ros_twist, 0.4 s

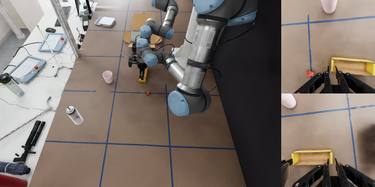R 372 121 66, -1 -5 -100, -12 -99 5, 23. L 391 287 60, 0 5 -100, -6 -100 -5, 23. Camera 372 1111 1020, 2 -57 -82, -100 -3 -1

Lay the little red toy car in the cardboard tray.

right_twist: {linear: {x: 0.000, y: 0.000, z: 0.000}, angular: {x: 0.00, y: 0.00, z: 0.00}}
right_gripper: {position: 0.023}
left_twist: {linear: {x: -0.023, y: 0.063, z: -0.004}, angular: {x: -0.04, y: -0.04, z: 0.78}}
left_gripper: {position: 0.023}
